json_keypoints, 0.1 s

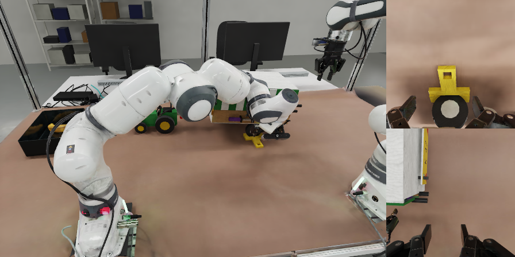R 399 -473 364, 0 0 -100, 3 -100 0, 46. L 362 -193 86, 51 -4 -86, 5 100 -2, 84. Camera -546 287 723, 84 -11 -53, -13 -99 1
{"right": {"points": [399.5, -472.8, 483.7, 398.2, -439.6, 363.8, 400.0, -505.4, 363.6]}, "left": {"points": [300.9, -188.6, 188.8, 364.2, -141.6, 84.5, 359.5, -245.2, 86.6]}}

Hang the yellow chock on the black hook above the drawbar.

{"right": {"points": [399.8, -472.8, 483.6, 398.4, -439.5, 363.8, 400.2, -505.3, 363.5]}, "left": {"points": [300.9, -190.0, 184.0, 362.9, -141.8, 79.3, 358.2, -246.0, 80.5]}}
